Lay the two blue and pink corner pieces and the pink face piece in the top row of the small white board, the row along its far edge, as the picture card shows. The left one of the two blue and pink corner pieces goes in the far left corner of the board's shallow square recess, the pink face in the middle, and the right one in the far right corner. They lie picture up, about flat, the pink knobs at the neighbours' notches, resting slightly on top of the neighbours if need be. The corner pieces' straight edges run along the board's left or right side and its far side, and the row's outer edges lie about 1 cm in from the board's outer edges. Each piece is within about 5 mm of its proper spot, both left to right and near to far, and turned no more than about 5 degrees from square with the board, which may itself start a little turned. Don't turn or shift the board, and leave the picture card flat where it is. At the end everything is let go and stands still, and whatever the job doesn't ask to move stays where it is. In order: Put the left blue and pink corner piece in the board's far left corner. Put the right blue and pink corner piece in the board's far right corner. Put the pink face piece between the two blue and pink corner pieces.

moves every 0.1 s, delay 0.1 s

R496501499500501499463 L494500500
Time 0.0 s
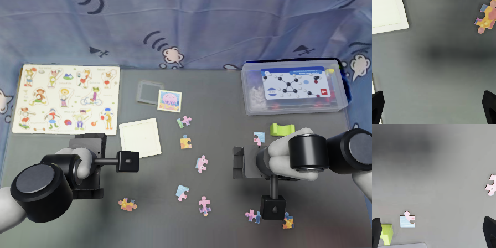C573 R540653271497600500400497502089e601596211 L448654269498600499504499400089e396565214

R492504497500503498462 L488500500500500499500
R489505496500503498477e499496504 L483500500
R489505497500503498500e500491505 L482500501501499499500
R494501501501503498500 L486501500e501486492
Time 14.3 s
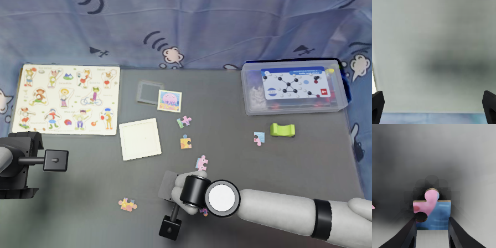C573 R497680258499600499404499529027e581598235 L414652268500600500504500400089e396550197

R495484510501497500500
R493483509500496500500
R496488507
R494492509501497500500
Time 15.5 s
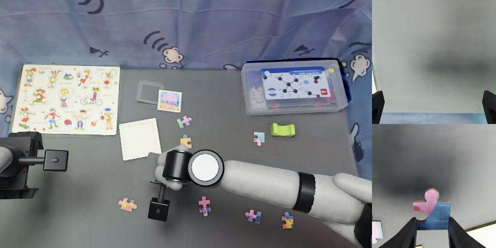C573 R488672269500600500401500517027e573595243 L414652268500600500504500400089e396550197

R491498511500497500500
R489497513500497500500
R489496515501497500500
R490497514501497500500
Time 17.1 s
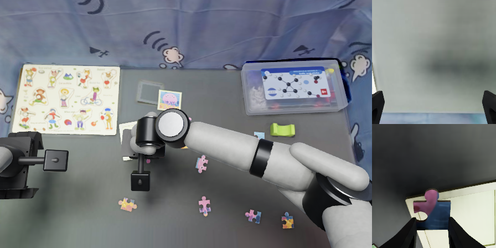C573 R474673284500600500400500501027e554595253 L414652268500600500504500400089e396550197

R491497511500497500500
R488496513500497501500
R487496513500497501500
R487496514501497501500
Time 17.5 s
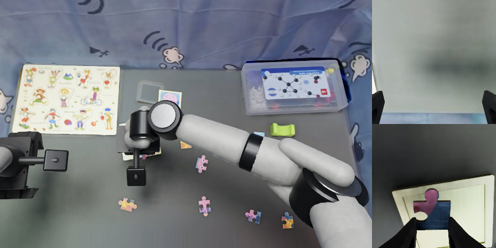C573 R471673287500600499400500497027e549595254 L414652268500600500504500400089e396550197

R488496514501497501500
R487496513501496501500
R491497510
R491498508501498501500
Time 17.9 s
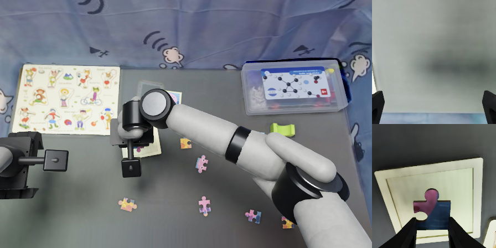C573 R467673291500600500400500492027e543595255 L414652268500600500504500400089e396550197

R492498510500497500500
R491498512501497500500
R490497510501497501500
R490497508500497501500
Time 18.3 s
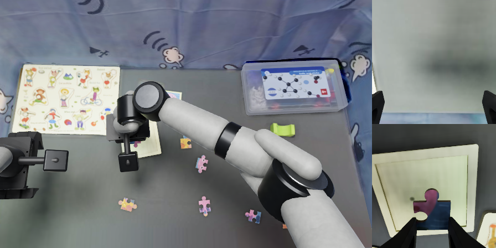C573 R464673295501600500401501488027e538595256 L414652268500600500504500400089e396550197

R492498509
R493498508501498501500
R493497507
R494498506500498501500
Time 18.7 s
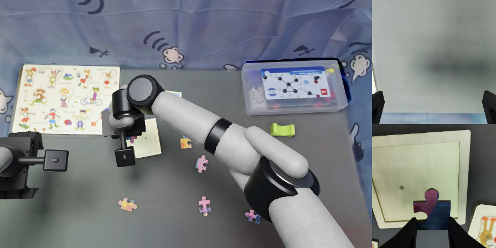C573 R461673298500600500401500486027e533594257 L414652268500600500504500400089e396550197

R495498505
R496500503500498500500
R496501503
R496502504500499501500
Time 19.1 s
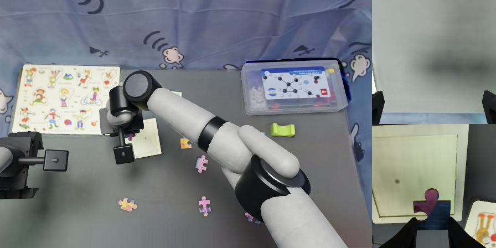C573 R460673299501600500401501483027e529594257 L414652268500600500505500400089e396550197

R496502503500498501500
R497502503
R496502503500498501500
R495501503
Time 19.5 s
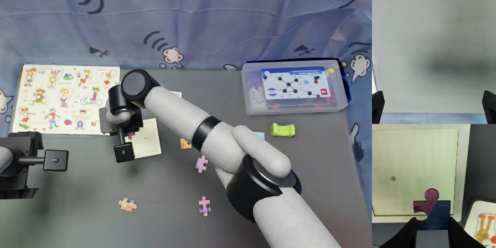C573 R459675300501600501402501481027e526593257 L414652268500600500505500400089e396550197

R496502502500498501500
R496502502
R496502503
R496501502500499500500
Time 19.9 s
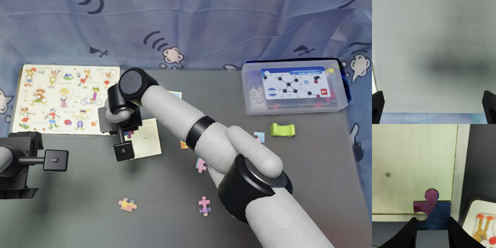C573 R458676301500600501402500479027e523593256 L414652268500600500505500400089e396550197

R497499500
R497498500
hold
hold
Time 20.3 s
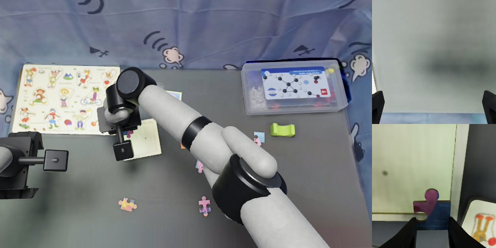C573 R458676302501600501402501478027e521593256 L414652268500600500505500400089e396550197

hold
hold
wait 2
R500502500
R500504500
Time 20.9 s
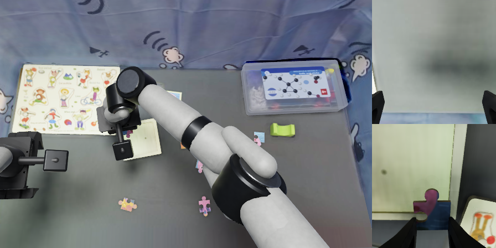C573 R458676302500600501402500478027e521593256 L414652268500600500505500400089e396550197

R500505500500501501500
R500505499
R500505500500502500500
R501506501
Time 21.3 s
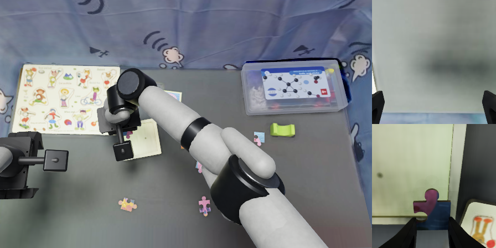C573 R457678301499600501402500478027e521593256 L414652268500600500505500400089e396550197

R500506502
R499504501500502500500
R498504499
R499505500
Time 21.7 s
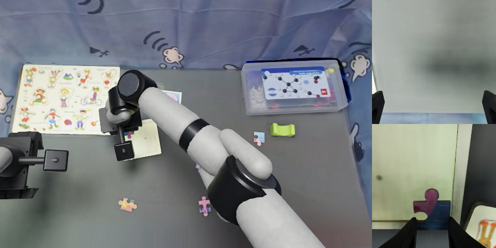C573 R458680302500600501402500479027e519594256 L414652268500600500505500400089e396550197

R500505501
R500503500
R499501500
R499501500
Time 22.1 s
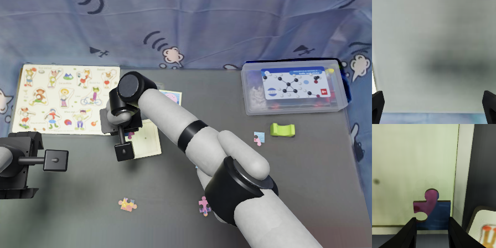C573 R458681302500600501402500480027e519594255 L414652268500600500505500400089e396550197

hold
hold
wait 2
R499500500500501500516
R500500501500501500516
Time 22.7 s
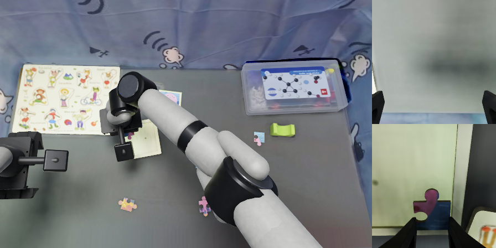C573 R458681302500600500402500480030e519595255 L414652268500600500505500400089e396550197

R500500501500500500510
hold
hold
hold
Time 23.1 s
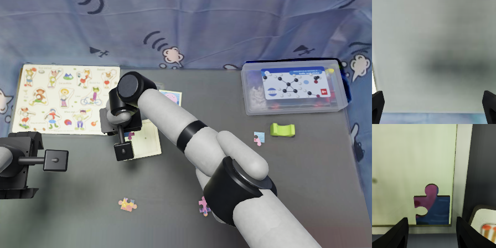C573 R458681302500600501402500481042e518594255 L414652268500600500505500400089e396550197

R500495499
R500490499
R503486501
R505484505
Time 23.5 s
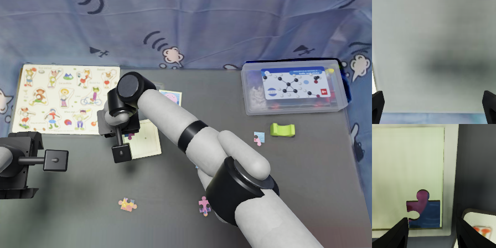C573 R456679300498600498402498480042e519594256 L414652268500600500505500400089e396550197

R505484505
R504489504
R504494503
R504498502
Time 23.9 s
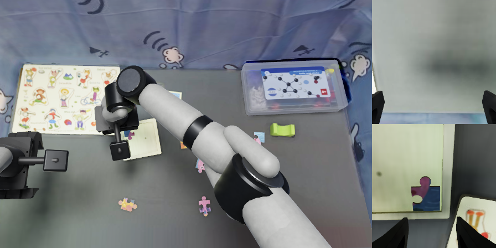C573 R456675301498600499402498480042e522593256 L414652268500600500505500400089e396550197

R504499502
R504499503
R503499503
R503499502
R503498502
R503499503
R503499503
R503499502
R503499502
R503499502
R503499502
R505493502501505499511
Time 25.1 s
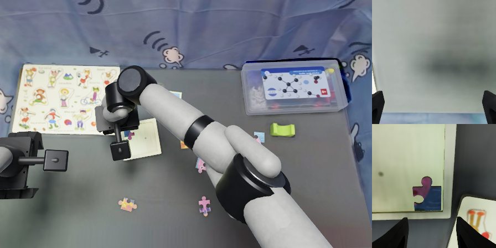C573 R457674301498600499402498480042e523593256 L414652268500600500505500400089e396550197

R508488502501510499511
R510488503501509498507
R516494503501509497500
R518497501501509498500
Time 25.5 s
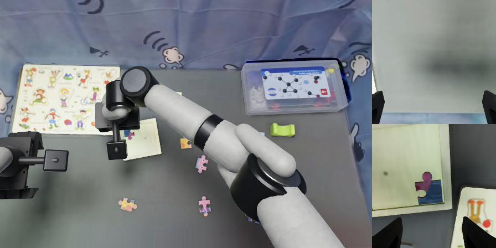C573 R458671301498600500400498491052e529593257 L414652268500600500505500400089e396550197

R520498500500509499500
R522499501500510498500
R517499501500507498500
R516499500500505498500
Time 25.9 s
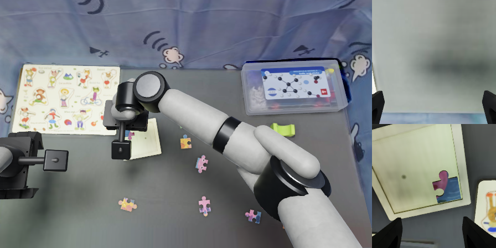C573 R463670301498600500400498504053e537594257 L414652268500600500505500400089e396550197

R517499499500506498500
R519500499500507498500
R521501499500508498500
R520500499500508498500
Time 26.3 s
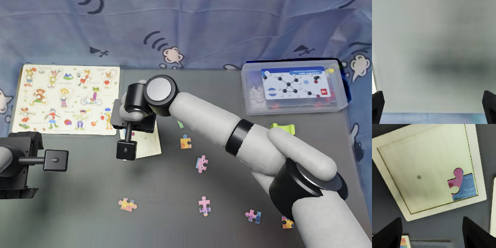C573 R468670301498600500401498512053e543594256 L414652268500600500505500400089e396550197

R516500499500505498500
R516500499500505498500
R517499498499507498500
R519499498499508498500
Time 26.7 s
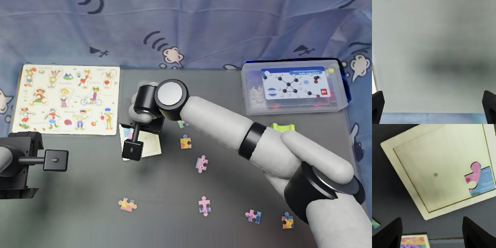C573 R473670301498600501402498520053e549594255 L414652268500600500505500400089e396550197

R520500498500507498500
R520500497500507499500
R515500498499506499500e511491498
R515500499499506499500e510491498
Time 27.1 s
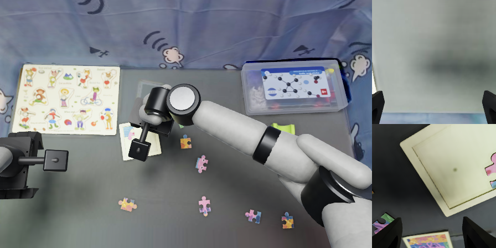C573 R480670300499600500405499530053e554593254 L414652268500600500505500400089e396550197

R515498499500506499500
R519499500500508499500
R518500498500508499500
R517500497500507500500
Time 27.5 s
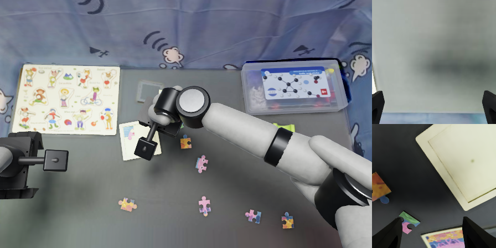C573 R485670300499600500408499539053e558591253 L414652268500600500505500400089e396550197

R513500497500505500500
R514500498500506499500
R514500497499507500500
R516499497499507500500
